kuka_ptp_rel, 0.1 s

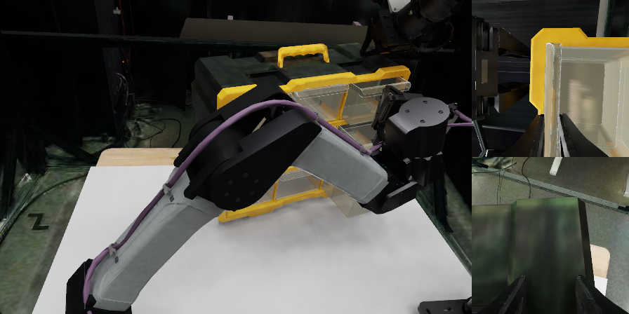R joints 15 93 104 -59 0 0, 410 -200 326, 65 18 -74, 26 -97 0, 36. L joints -75 132 95 58 -66 111, 294 -191 287, 98 -13 15, 15 -1 -99, 10. Camera -229 145 554, 78 -10 -61, -8 -100 5

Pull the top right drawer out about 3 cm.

R: PTP_REL {A1 -0.04, A2 0.09, A3 0.41, A4 -0.30, A5 -0.10, A6 0.03}
R: GRIP(35.6)
L: PTP_REL {A1 -0.03, A2 -0.13, A3 0.11, A4 -0.42, A5 -0.15, A6 -0.53}
L: GRIP(35.5)
